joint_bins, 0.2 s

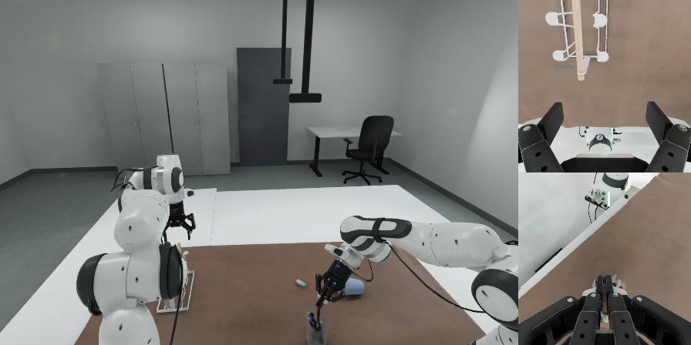R joints 3 -18 18 -139 53 104 -130, 298 -90 193, -41 61 -68, 79 60 7, 7. L joints -4 -2 3 -93 -2 84 0, 513 436 337, -15 -3 -99, 5 -100 3, 88. Camera -411 180 976, 93 -7 -36, -7 -100 0

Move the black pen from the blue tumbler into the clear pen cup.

128 130 128 127 129 131 126 0 128 128 128 128 128 128 128 254
